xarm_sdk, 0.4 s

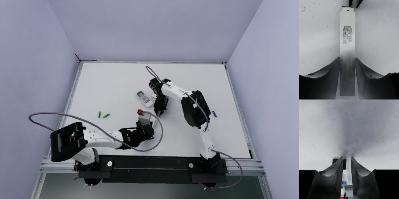R 304 -48 15, -8 2 -100, -29 -96 1, 13. L 185 13 58, 71 -36 -61, -30 -93 19, 27. Camera -148 0 962, 51 1 -86, 2 -100 0
right.set_servo_cartesian([304.2, -47.6, 15.0, 179.7, 4.7, -16.9])
right.set_gripper_position(114)
left.set_servo_cartesian([184.7, 13.3, 57.9, 162.4, -50.4, -4.2])
left.set_gripper_position(240)

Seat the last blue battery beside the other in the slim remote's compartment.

right.set_servo_cartesian([305.3, -46.8, 17.0, 179.8, 4.4, -16.9])
right.set_gripper_position(109)
left.set_servo_cartesian([186.7, 13.9, 44.7, 163.4, -50.8, -3.4])
left.set_gripper_position(0)
